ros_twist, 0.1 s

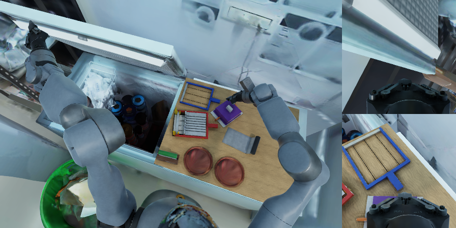R 718 -77 104, 30 38 -88, 81 -59 2, 0. L 518 773 553, 69 72 4, -63 62 -46, 0. Camera 104 57 1068, 39 14 -91, 33 -95 0

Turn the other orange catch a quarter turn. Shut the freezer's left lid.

right_twist: {linear: {x: -0.121, y: 0.072, z: 0.001}, angular: {x: 0.00, y: 0.00, z: 0.00}}
right_gripper: {position: 0.000}
left_twist: {linear: {x: 0.105, y: -0.084, z: 0.067}, angular: {x: 0.11, y: 0.55, z: -0.30}}
left_gripper: {position: 0.000}
